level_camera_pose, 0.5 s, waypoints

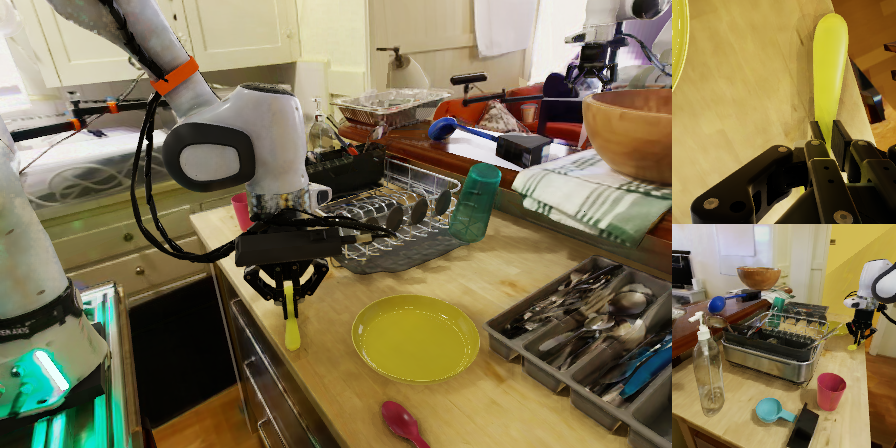R -98 398 517, -3 100 -2, -99 -3 -14, 14. Camera 427, -3 43 90, 100 6 0
R475600379497600498401497486014

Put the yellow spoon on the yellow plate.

R475590379500600500401500488000
